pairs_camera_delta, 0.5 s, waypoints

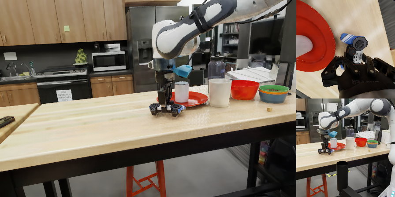R 76 42 808, 7 96 27, -33 28 -90, 59. Camera 305, -6 -96 -28

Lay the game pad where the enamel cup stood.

position x=-3 y=+4 z=+8 rotation rx=+0.0 ry=-0.2 rz=+0.4 grip=-40
